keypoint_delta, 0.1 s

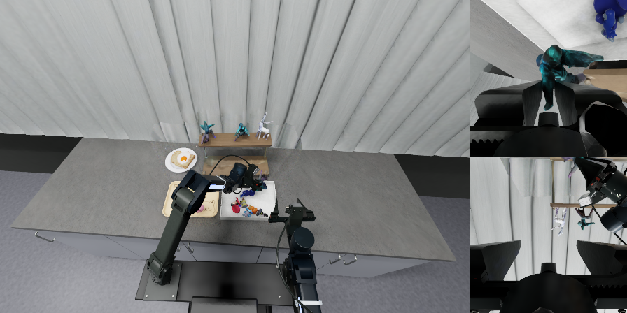R 209 710 347, -1 6 100, -100 1 -1, 84. L 127 870 527, 77 58 29, -58 41 71, 14. Camera 987, 0 77 63, 100 0 0

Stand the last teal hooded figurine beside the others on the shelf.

R500500500 L488475508505488504492495529
